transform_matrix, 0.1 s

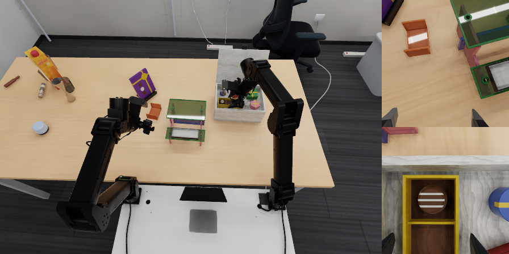R 447 -128 98, 2 42 -91, 100 -5 0, 61. L 262 260 188, 61 -22 -76, -33 -94 0, 60. Camera -189 31 905, 51 3 -86, 4 -100 -2
right matrix: 0.048 0.999 0.017 0.447 0.905 -0.051 0.421 -0.128 0.422 -0.005 -0.907 0.098; gripper: 0.061
left matrix: 0.718 -0.332 0.612 0.262 -0.251 -0.943 -0.217 0.260 0.649 0.002 -0.761 0.188; gripper: 0.060

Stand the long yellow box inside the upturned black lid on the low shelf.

right matrix: 0.047 0.999 0.017 0.447 0.905 -0.050 0.422 -0.128 0.422 -0.005 -0.907 0.098; gripper: 0.060
left matrix: 0.713 -0.336 0.615 0.263 -0.256 -0.942 -0.219 0.260 0.653 -0.001 -0.758 0.190
